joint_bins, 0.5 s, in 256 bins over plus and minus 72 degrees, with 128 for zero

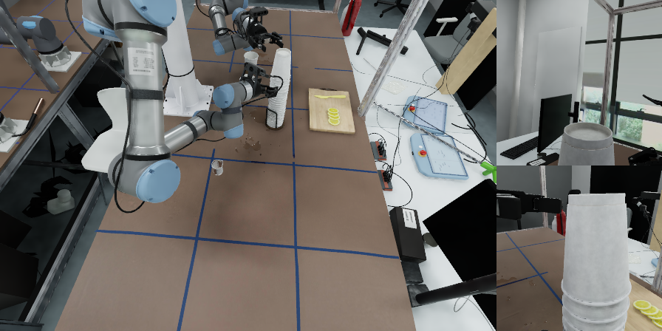R joints 33 -88 111 -8 88 22, 443 -200 304, 54 75 -38, 81 -58 0, 87. L joints -22 -130 -93 -176 -71 -20, 455 -77 399, 57 -82 -1, -82 -56 8, 88. Camera 409 -1123 1010, -3 57 -82, 100 7 2

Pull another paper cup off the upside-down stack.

128 128 128 128 128 128 254 128 128 128 128 128 128 254
